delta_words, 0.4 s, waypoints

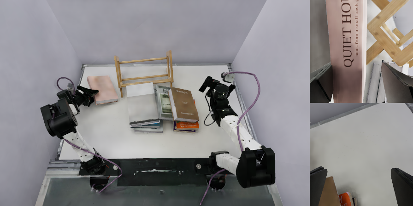R 314 728 553, 23 22 95, 94 19 -27, 86. L -383 873 598, 34 36 87, 43 -88 20, 63. Camera 956, 0 85 52, 100 0 0

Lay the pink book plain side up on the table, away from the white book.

R right 0 L left 23 down 30 near 36 tipnear 5 cw 2 tipleft 12 open 1
